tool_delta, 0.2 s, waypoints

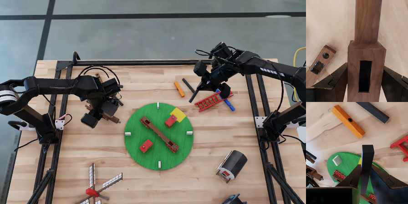R 196 910 480, -58 81 -7, 75 50 -43, 9. L -226 979 395, 3 100 -1, -47 1 -88, 34. Camera 1022, 0 91 41, 100 1 0

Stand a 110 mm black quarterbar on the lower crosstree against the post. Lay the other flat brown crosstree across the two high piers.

R473506488505505467491 L500500511500500499466
